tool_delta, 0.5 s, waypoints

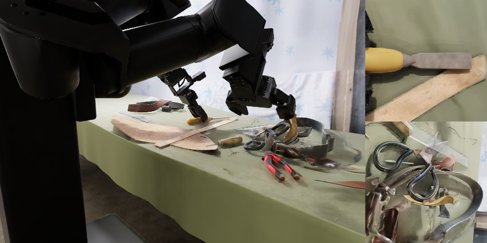R 216 143 666, 41 58 70, 86 1 -51, 82. L 92 269 1220, 49 83 26, 47 0 -88, 29. Camera 285, 0 23 97, 100 0 0

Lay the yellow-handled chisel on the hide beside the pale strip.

L523502440500500500471
